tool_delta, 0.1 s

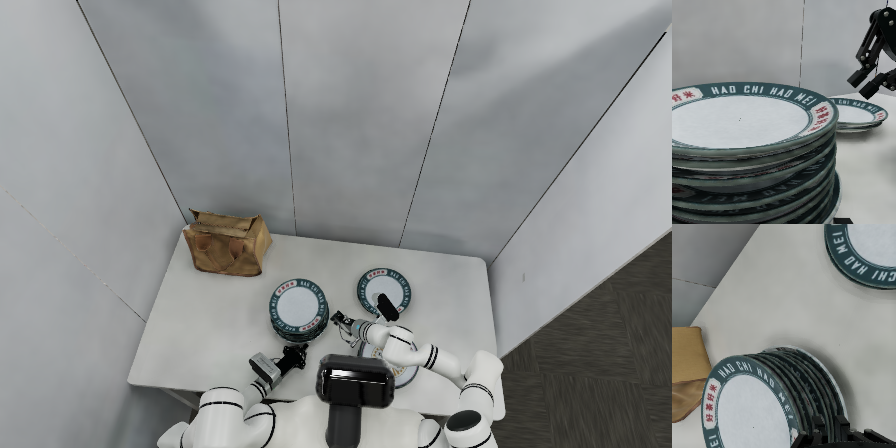R 20 1250 447, -47 76 44, 59 64 -48, 14. L -79 1352 392, 61 35 71, 76 0 -65, 0. Camera 1387, 1 84 54, 100 -2 0

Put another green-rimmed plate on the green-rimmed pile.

R468481510501498498499 L500498501500500500500
